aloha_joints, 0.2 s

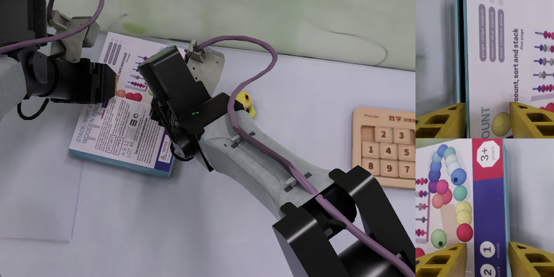R joints 41 120 81 -19 10 50, 403 83 45, 52 22 -82, -11 -94 -32, 33. L joints 8 109 70 -30 24 5, 419 220 49, 38 -35 -86, -10 -93 34, 35. Camera 56 -2 817, 35 4 -94, 11 -99 0
[0.138, 1.908, 1.220, -0.522, 0.412, 0.088, 0.37, 0.716, 2.090, 1.421, -0.324, 0.173, 0.869, 0.35]

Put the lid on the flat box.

[0.152, 1.920, 1.238, -0.535, 0.414, 0.102, 0.36, 0.711, 2.085, 1.415, -0.319, 0.172, 0.865, 0.36]
